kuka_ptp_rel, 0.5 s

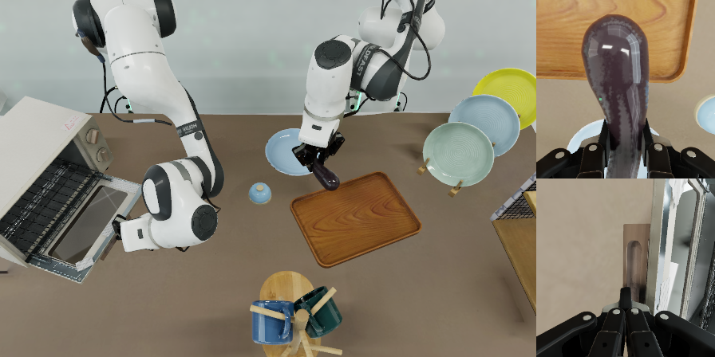R joints 20 41 -4 -86 -35 91 51, 587 -377 22, -25 -71 -65, -22 -61 76, 0. L joints -21 -1 -18 -126 1 125 -57, 439 122 118, -1 2 -100, 38 -92 -2, 29. Camera 1052 -30 901, -59 3 -81, 2 100 2

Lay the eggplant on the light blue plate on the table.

R: PTP_REL {A1 -0.07, A2 -0.34, A3 0.06, A4 -0.41, A5 -0.01, A6 0.24, A7 0.14}
R: GRIP(0.0)
L: PTP_REL {A1 -4.27, A2 -3.31, A3 -4.28, A4 -8.94, A5 -2.47, A6 5.88, A7 -7.15}
L: GRIP(0.4)
